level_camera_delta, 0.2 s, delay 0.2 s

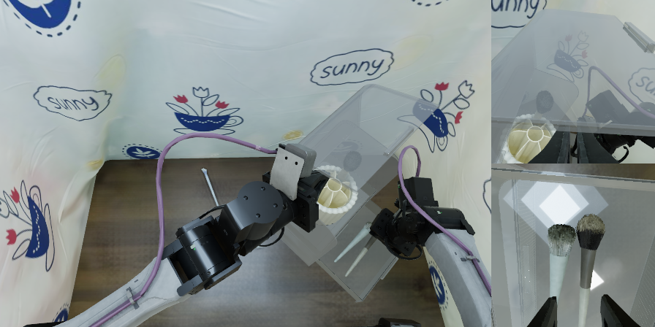R 359 799 195, -3 99 14, 78 12 -62, 30. L 138 488 219, 77 20 60, 62 -45 -65, 5. Camera 938, 2 89 45, 100 -2 0

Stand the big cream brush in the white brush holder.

R502507493483509497501 L500500500500500500501
